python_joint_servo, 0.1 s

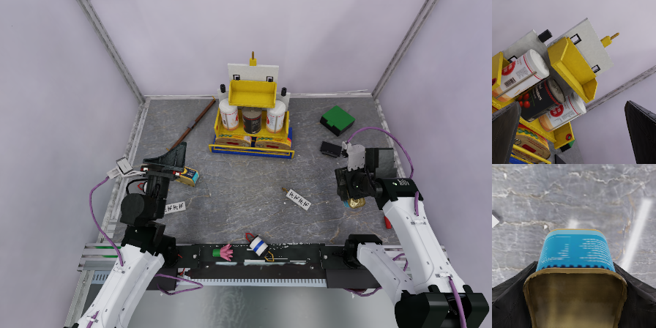R joints 0 50 40 -48 -6 -13, 201 -296 123, 52 10 -85, 25 -97 4, 53. L joints -15 19 12 24 -9 -57, 254 234 298, 96 -10 28, -29 -47 84, 81. Camera -108 16 857, 49 3 -87, 1 -100 -3
right.servo_j([0.002, 0.867, 0.698, -0.844, -0.099, -0.233])
right.gripper.move(0.053)
left.servo_j([-0.270, 0.332, 0.204, 0.417, -0.152, -1.000])
left.gripper.move(0.081)

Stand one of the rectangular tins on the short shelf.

right.servo_j([0.322, 0.931, 0.862, -0.692, 0.200, 0.126])
right.gripper.move(0.012)
left.gripper.move(0.080)
